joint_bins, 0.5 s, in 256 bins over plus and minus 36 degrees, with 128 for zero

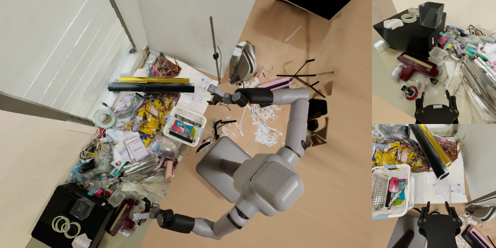R joints 72 64 -79 -108 113 43 -41, 509 -214 180, 55 16 -82, 26 -96 -1, 50. L joints 14 33 -34 -99 -60 59 31, 358 621 82, 49 41 -76, 64 -77 0, 70. Camera 395 158 1406, 10 -10 -99, -74 -68 0

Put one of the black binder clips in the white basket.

128 128 128 128 128 128 128 180 71 102 129 149 116 151 200 222
